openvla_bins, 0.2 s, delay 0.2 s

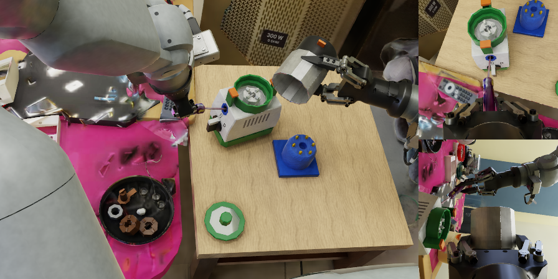R 165 -124 830, -96 -28 4, 8 -39 -92, 75. L -45 -57 885, 8 25 97, 36 90 -26, 20. Camera 869, 14 -51 -85

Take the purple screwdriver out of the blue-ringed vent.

128 128 129 60 109 131 90 108 134 127 129 136 123 0
